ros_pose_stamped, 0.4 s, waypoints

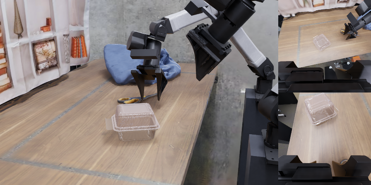R 407 40 44, -2 58 -82, 100 -6 -6, 58. L 201 292 206, 63 -13 -77, -20 -98 1, 74. Camera 139 1160 419, 26 -92 -30, -96 -27 -1
right_pose: {position: {x: 0.4069, y: 0.0398, z: 0.0443}, orientation: {x: -0.699, y: -0.648, z: -0.200, w: 0.229}}
right_gripper: {position: 0.0577}
left_pose: {position: {x: 0.2012, y: 0.2922, z: 0.2063}, orientation: {x: 0.936, y: -0.092, z: 0.338, w: 0.037}}
left_gripper: {position: 0.0737}

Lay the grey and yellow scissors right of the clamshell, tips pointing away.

right_pose: {position: {x: 0.4687, y: -0.0020, z: 0.0550}, orientation: {x: -0.868, y: -0.428, z: -0.221, w: 0.124}}
left_pose: {position: {x: 0.2010, y: 0.2920, z: 0.2062}, orientation: {x: 0.936, y: -0.092, z: 0.338, w: 0.038}}
left_gripper: {position: 0.0740}
